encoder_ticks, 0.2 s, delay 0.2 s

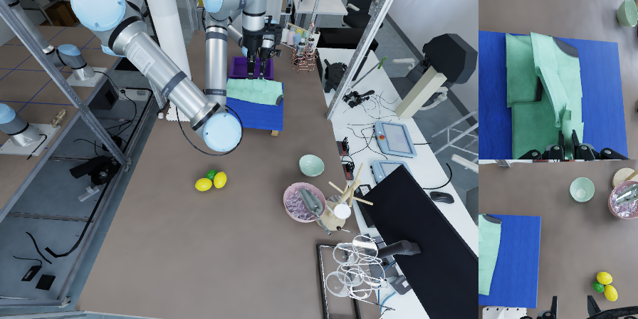R joints 75 -44 134 -166 132 22, 421 -366 523, 0 0 -100, -1 -100 0, 42. L joints -47 -124 -88 -131 -140 -67, 495 106 202, -10 -54 -84, -16 -82 55, 12. Camera 416 -1127 1000, -3 57 -82, 100 6 1
2900,1550,3578,164,3546,2301,42,1517,633,1050,558,452,1285,12

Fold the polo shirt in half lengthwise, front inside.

2900,1550,3578,164,3546,2301,42,1510,650,1149,336,423,1202,0
